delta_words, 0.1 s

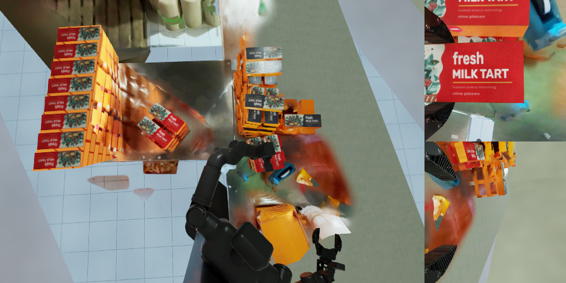R 675 1263 -314, 28 24 93, 95 4 -30, 105. L 325 1450 142, 1 100 1, -97 1 -23, 87. Camera 1615, 0 99 16, 100 0 0

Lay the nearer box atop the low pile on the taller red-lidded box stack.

L right 0 close 16
